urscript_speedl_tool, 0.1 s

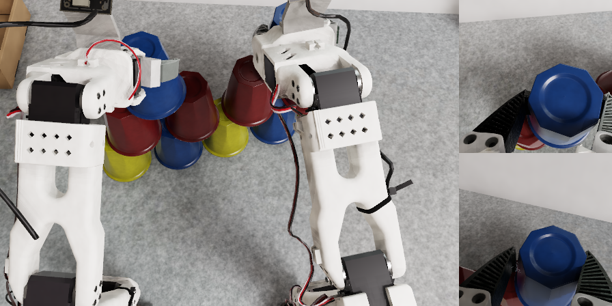R 62 343 295, -17 56 81, 98 0 21, 53. L -92 350 258, 6 69 72, 100 -1 -8, 55. Camera 559, 2 91 41, 100 -2 0

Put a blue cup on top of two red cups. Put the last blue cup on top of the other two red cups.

speedl(in_tool([-0.021, -0.003, 0.018, 0.00, 0.10, 0.00]), a=5) # right
rq_move(215) # right
speedl(in_tool([-0.014, 0.012, 0.016, 0.00, 0.21, 0.00]), a=5) # left
rq_move(205) # left
